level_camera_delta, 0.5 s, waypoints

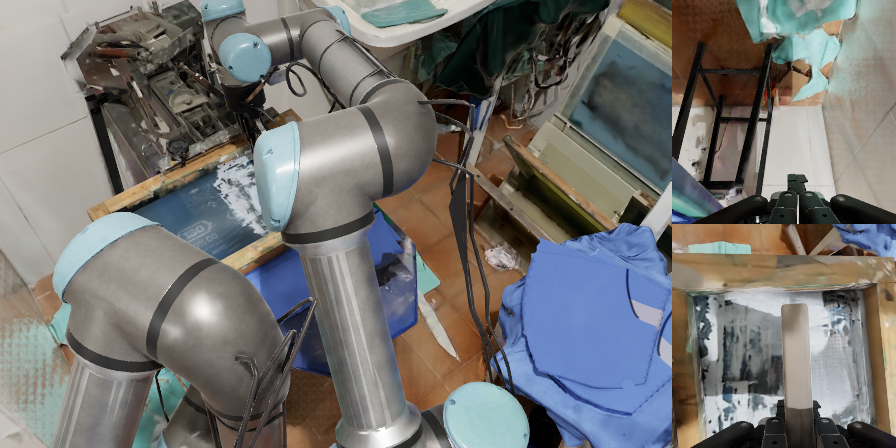R -155 986 898, 13 97 -22, 49 -26 -83, 19. L -292 1098 568, -46 62 64, -81 0 -59, 1. Camera 1081, 0 81 59, 100 0 0

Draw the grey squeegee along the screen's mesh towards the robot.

R519502470500500500481 L500500500500500500499
